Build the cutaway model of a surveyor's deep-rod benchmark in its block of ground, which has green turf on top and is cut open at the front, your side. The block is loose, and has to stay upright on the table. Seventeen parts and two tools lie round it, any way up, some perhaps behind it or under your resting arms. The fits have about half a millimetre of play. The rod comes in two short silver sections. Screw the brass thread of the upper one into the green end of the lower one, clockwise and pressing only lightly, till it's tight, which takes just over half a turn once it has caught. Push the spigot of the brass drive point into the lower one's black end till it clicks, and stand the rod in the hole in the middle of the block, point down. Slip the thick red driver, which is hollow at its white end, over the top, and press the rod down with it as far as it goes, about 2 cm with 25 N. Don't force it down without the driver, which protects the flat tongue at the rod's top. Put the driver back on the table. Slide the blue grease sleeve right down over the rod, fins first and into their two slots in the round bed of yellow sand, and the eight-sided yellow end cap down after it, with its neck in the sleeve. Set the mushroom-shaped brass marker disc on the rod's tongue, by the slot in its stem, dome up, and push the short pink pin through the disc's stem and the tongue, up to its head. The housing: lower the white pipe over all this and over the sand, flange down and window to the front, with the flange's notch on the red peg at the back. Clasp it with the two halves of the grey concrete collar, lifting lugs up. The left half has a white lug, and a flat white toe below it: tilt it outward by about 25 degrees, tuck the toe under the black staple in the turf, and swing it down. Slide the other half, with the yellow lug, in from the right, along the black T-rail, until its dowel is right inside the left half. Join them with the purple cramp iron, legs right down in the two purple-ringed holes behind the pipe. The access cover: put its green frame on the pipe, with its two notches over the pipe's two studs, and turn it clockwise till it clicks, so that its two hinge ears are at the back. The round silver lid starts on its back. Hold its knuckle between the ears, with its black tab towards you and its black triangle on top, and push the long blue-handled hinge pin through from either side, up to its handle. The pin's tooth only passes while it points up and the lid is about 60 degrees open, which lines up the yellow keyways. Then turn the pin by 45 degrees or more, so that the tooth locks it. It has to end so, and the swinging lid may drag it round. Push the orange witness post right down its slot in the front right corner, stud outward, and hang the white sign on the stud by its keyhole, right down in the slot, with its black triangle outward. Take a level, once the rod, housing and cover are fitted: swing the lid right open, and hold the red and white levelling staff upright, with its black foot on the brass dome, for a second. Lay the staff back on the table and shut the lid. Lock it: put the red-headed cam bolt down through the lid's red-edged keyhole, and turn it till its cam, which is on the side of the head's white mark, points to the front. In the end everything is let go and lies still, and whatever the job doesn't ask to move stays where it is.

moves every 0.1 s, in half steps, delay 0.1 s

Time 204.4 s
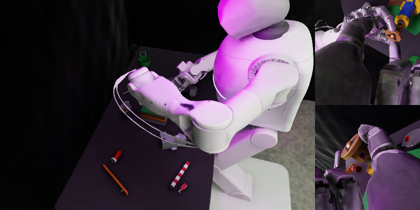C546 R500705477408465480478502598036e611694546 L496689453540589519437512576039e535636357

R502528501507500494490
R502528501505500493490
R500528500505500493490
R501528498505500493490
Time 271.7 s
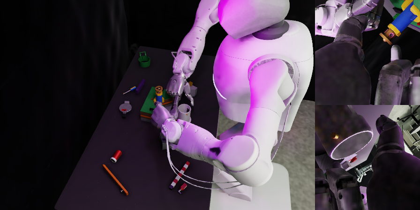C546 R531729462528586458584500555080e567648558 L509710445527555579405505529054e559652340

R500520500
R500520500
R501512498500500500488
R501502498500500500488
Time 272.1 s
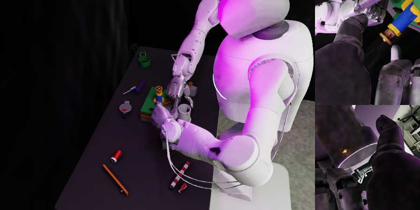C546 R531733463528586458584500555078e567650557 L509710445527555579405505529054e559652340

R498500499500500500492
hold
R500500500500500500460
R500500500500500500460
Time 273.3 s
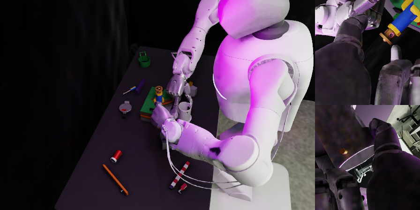C546 R531729462528586458583500555064e567648558 L509710445527555579405505529054e559652340

R498472499
R498472499
R500478500
R499490502
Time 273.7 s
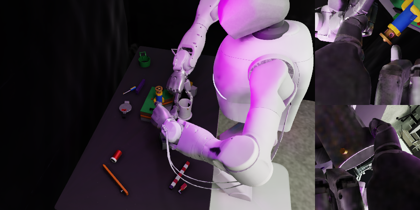C546 R531723462528586458584500555064e568645560 L509710445527555579405505529054e559652340

hold
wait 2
R494486500500504500490e505496504
R479454505498518499490e521490519
R462416515496534500490e540482535
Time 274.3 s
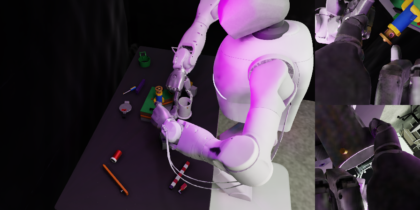C546 R529719462526586457586500552064e570644562 L509710445527555579405505529054e559652340

R459386529496542500490e558476545
R467374541498544499490e568474547
R481376550500542500490e573476543
R497392552502536501490e572478536
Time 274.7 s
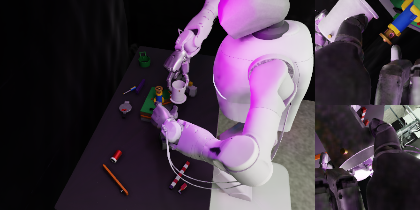C546 R522695469512585449597500524064e581639570 L509710445527555579405505529054e559652340

R507420543504526501490e558482527
R507454526504514501490e536490514
R502482511e515496506
R501498503
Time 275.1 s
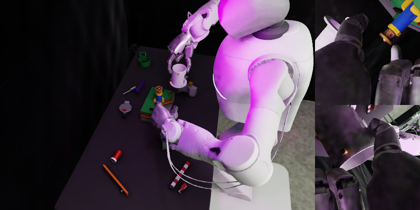C546 R523681476504586450600500508064e592636575 L509710445527555579405505529054e559652340

hold
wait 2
R484504502500502500490e493502497
R449516504500508500490e472508489
R416528507500512500490e452516480
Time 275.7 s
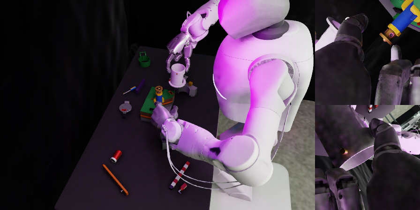C546 R520682477503586450600500506064e590637574 L509710445527555579405505529054e559652340

R404534506500512500490e444520472
R414532501498510499490e449520472
R445522498498508499490e465514480
R479510498e486506491
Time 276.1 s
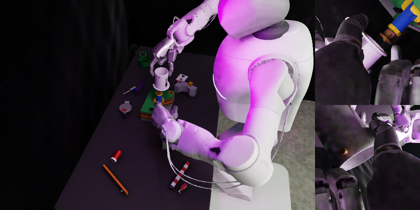C546 R502688478499586449600500497064e581640570 L509710445527555579405505529054e559652340

R496502499
hold
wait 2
R499512502502500501490
R499524504
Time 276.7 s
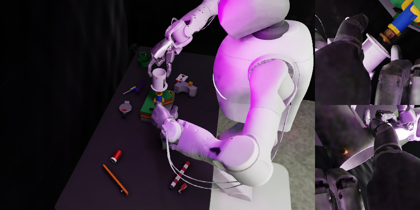C546 R501689478498586449600500496064e579641569 L509710445527555579405505529054e559652340

R499528502502498501490
R502522501
R502522501
R500526500
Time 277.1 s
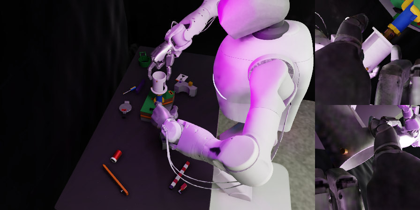C546 R501695479498587450600500497064e579642568 L509710445527555579405505529054e559652340

R501528498
R501528498
R501528498
R501526498
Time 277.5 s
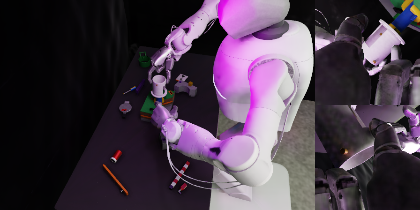C546 R501701479498587450600500497064e578645568 L509710445527555579405505529054e559652340

R501524498
R500522500
R500514500
R501514498
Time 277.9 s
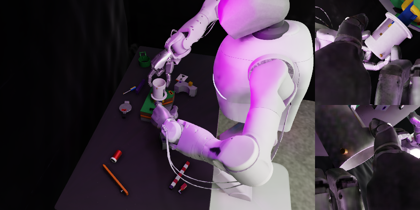C546 R501705479498587450600500497064e578646567 L509710445527555579405505529054e559652340

R499516497
R501516498
R501514498
R501514498
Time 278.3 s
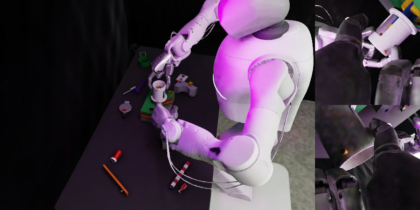C546 R500709479498587450600500497064e577648566 L509710445527555579405505529054e559652340

R501512498
R500510500e494494498
R500508500e494494498
R499506497
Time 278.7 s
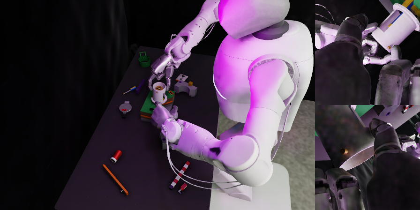C546 R501711479498587450600500497064e576648566 L509710445527555579405505529054e559652340

R501508498
R500508500
R500506500
R501506498
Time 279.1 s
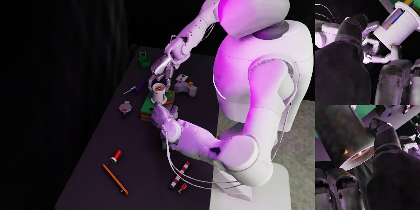C546 R500713479498587450600500497064e576648565 L509710445527555579405505529054e559652340

R501506498
R500506500
R500506500
R500508500
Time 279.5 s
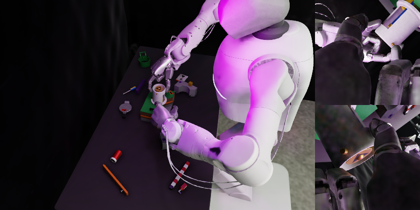C546 R500714479498587450600500497064e576649565 L509710445527555579405505529054e559652340

R500508500
R500506500
R500506500
R500504500
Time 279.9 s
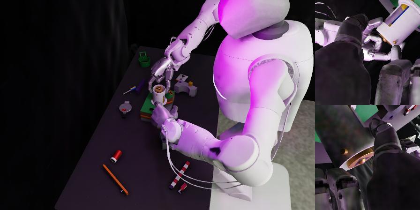C546 R500715479498587450600500497064e576649565 L509710445527555579405505529054e559652340

hold
hold
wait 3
R500502500500500500514
R500502500500500500506
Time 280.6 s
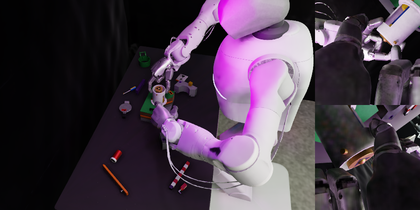C546 R500715479498587450600500497064e576649565 L509710445527555579405505529054e559652340

R502502501502500501506
hold
hold
hold
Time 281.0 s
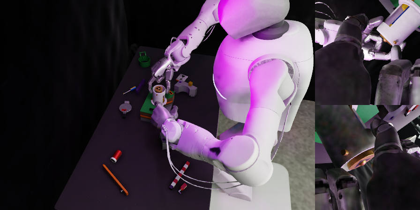C546 R500716479498587451600501497067e576650565 L509710445527555579405505529054e559652340

R500500500500500500515
R500500500500500500515
R500500500500500500509
hold
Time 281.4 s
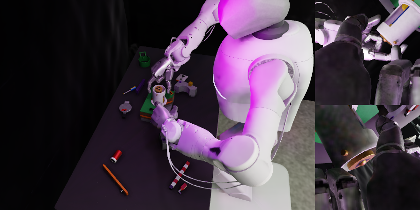C546 R500716479498587451600501497079e576650565 L509710445527555579405505529054e559652340

hold
hold
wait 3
R499496502 L500500500500500500477
R500492504 L500500500500500500477
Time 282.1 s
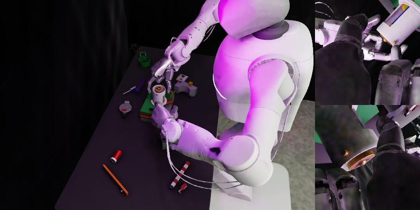C546 R500716479498587451600501497081e576649565 L509710445527555579405505529042e559652340

R500490504 L500500500500500500491
R500490504
R500492504
R500494504
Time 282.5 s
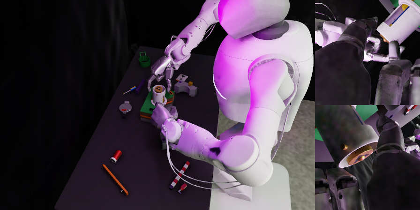C546 R500714480498587451600501497081e577649566 L509710445527555579405505529031e559652340

R500494504
R500494504
R501492503
R499492502
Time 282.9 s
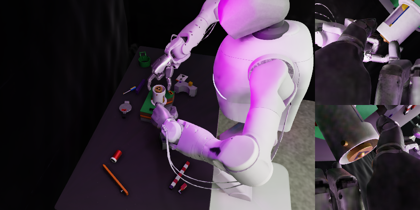C546 R501713481498587451600501497081e577648566 L509710445527555579405505529031e559652340

R499494504
R500494504
R500494504
R500494504
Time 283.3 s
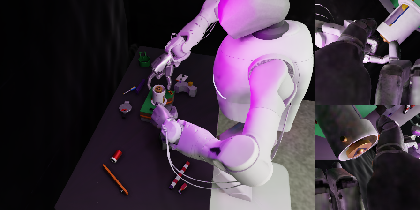C546 R501711481498587451600501497081e578647567 L509710445527555579405505529031e559652340

R501494503
R500496500
hold
hold
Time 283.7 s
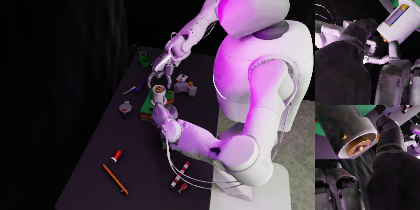C546 R501710482498587451600501497081e578647567 L509710445527555579405505529031e559651340

hold
L500502496498500499500e501498498
L499508485493498502500e504492495
L497516469488496504500e510482491
L497520452485494505500e516476487
L496524437480492507500e524470481
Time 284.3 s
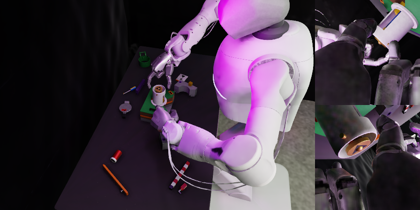C546 R501710482498587451600501497081e578647567 L509713440525560576404506527031e561649338

L496526426477488509500e533468481
L499526418480484507500e542468480
L504526412480482507500e548472480
L508524411481482506500e557478481
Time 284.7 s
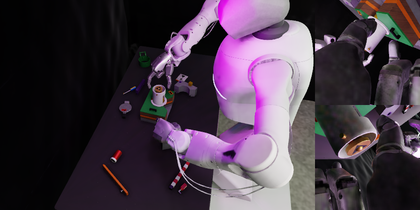C546 R501710482498587451600501497081e578647567 L509718424515572568402504517031e569643334

L514524418485480505500e562486483
L520522431490478505500e570498486
L521516446493476506500e574512490
L525516462498476506500e570520495
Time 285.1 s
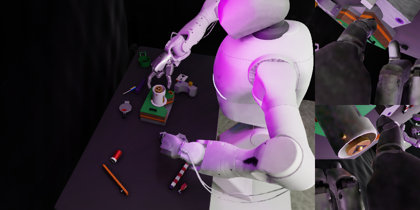C546 R501710482498587451600501497081e578647567 L513724408502579561400501502031e582641331

L527516480503478503500e565528499
L526514499507482503500e559534503
L524510516510484502500e551538507
L520506525510486502500e543540510
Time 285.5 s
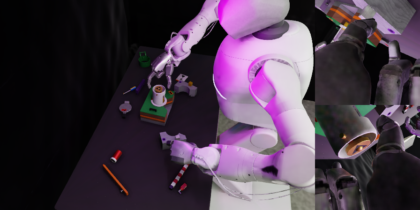C546 R501710482498587451600501497081e578647567 L519727405492578563401500487031e595647331

L516502530512488502500e536538512
L512500530512492502500e526532510
L508498524508494501500e518524509
L503498514e510514506
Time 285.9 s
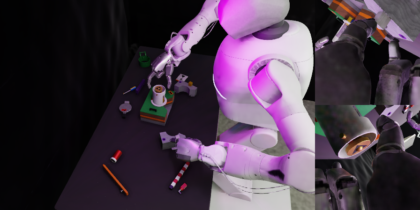C546 R501710482498587451600501497081e578647567 L523728412486572568402500480031e602654333

L500500504e504506501
hold
hold
hold
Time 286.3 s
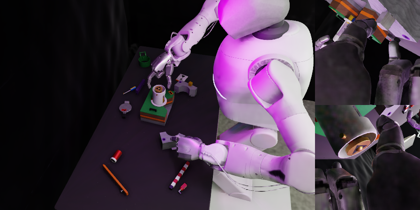C546 R501710482498587451600501497081e578647567 L523728412485572568402500479031e602655334

hold
L496506509
L495512519502500501500
L492512521e451500494
L496508511e444484489
L496506509
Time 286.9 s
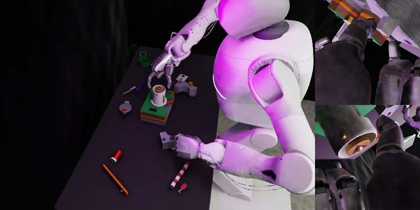C546 R501710482498587451600501497081e578647567 L522730416485571569402500479031e597657333

L495510513
L495508509e474502501
L495506509e470498499
L494508510
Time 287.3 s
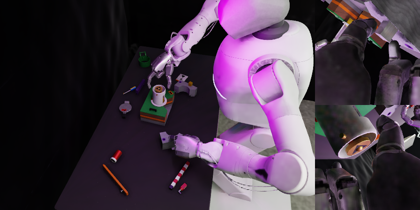C546 R501710482498587451600501497081e578647567 L521732418485571569402500479031e592657333

L494508510
L498504506500500500490
L499500502500500500490e482492497
L500500500500500500494e480488497
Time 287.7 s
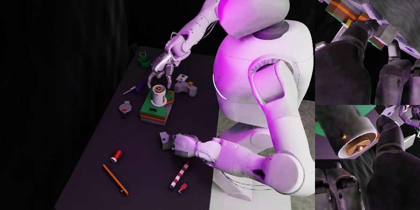C546 R501710482498587451600501497081e578647567 L521733419485571569402500479024e591659334

hold
L500500500500500500481
L498500499500500500481
L500500500500500500486
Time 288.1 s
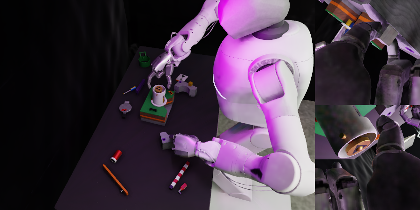C546 R501710482498587451600501497081e578647567 L521733419485571569402500479017e589657333

L500500500500500500486
L500500500500500500486
L500488500
L500476500
L498470499
L500472500
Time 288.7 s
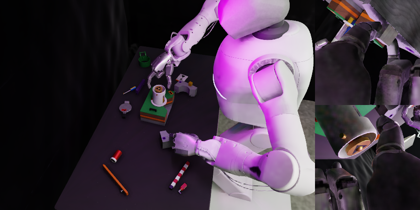C546 R501710482498587451600501497081e578647567 L521730419485571569402500479017e587654333

L500482500
L500494500
hold
hold
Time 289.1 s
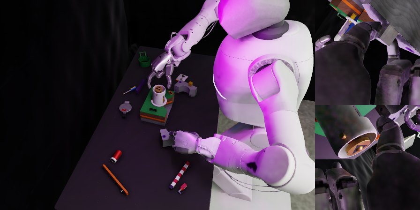C546 R501710482498587451600501497081e578647567 L521727419485571569402500479017e583649332

hold
R500488500
R500476500
R499472502
R499480502
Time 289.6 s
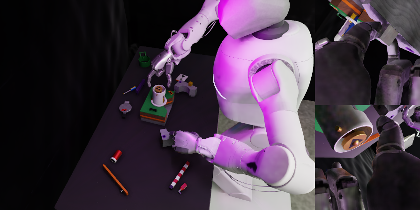C546 R501707481498587450600501497081e578646568 L521727419485571569402500479017e583649332

R499492502
hold
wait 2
R507498492495500496500e502504501
R523494468480504490500e508520501
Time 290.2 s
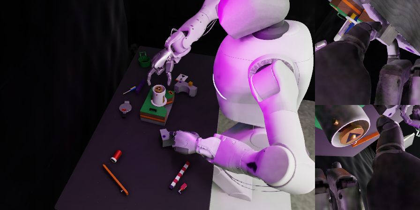C546 R501705481499586449600500497081e580647568 L521727419485571569402500479017e583649332

R544486442462510481500e516538502
R558474428448516474500e527552502
R563462425440520466500e538560502
R565454435437524459500e547564501
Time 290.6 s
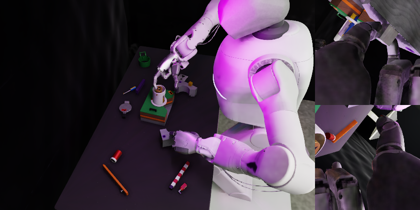C546 R511700468505566425598482491081e584654568 L521727419485571569402500479017e583649332

R562448451436528454500e556562500
R555448468439530451500e563556498
R547454484446528451500e563548496
R541462494455524455500e561538498
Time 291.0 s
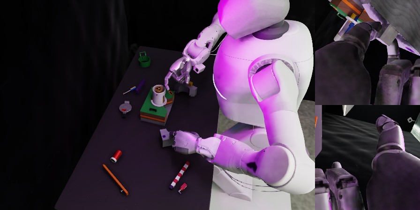C546 R524689458503523403582444489081e595666568 L521727419485571569402500479017e583649332

R532472501464520460500e553528497
R524482505475516471500e541518499
R514490503485508484500e524510498
R504498501494502493500e509504499
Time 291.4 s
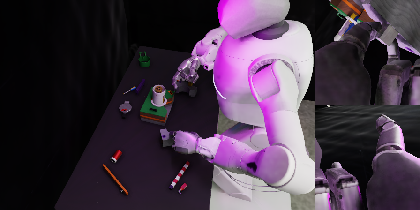C546 R530683458493499400564424496081e605671568 L521727419485571569402500479017e583649332

hold
hold
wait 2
R497502501497502497500e503504497
R489508502487508484500e509518488
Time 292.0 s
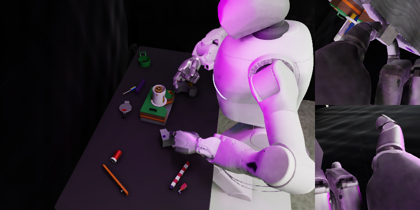C546 R530683458492498400563422497081e607673567 L521727419485571569402500479017e583649332

R476518506475516469500e517536477
R465530514463524456500e529552464
R461546524454530446500e542558456
R461560534448534440500e554558448
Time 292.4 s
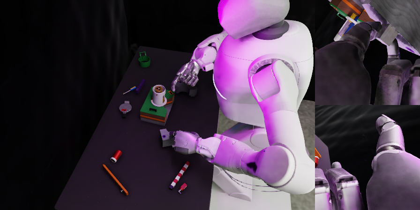C546 R524688461476480405541409508081e612680561 L521727419485571569402500479017e583649332

R465576547445538436500e563556441
R475588555447540437500e570546439
R489594558450538440500e570536441
R500590556457534449500e563524447
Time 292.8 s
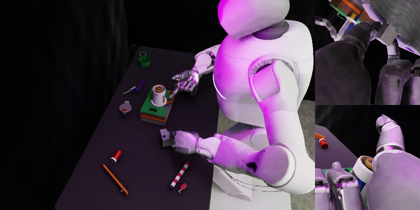C546 R518704471439466429504408540081e624691550 L521727419485571569402500479017e583649332

R508574546468526460500e550514459
R509546527480516475500e531506475
R505518510493506491500e512502490
R501506503
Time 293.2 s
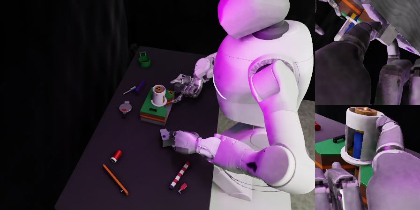C546 R519717479421471446490419558081e633694543 L521727419485571569402500479017e583649332

hold
hold
hold
L492496499501500503490e502502501
L466484493502500507490e502502501
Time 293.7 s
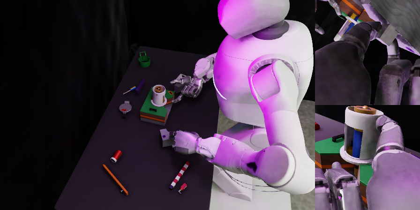C546 R519717479421471447490419558081e634694542 L520727419485571569402500479017e583649332

L437464487500500511490e500500500
L412444479501500515490e500500500
L397426472504500519490e500500500
L391406467505498521490e500500500
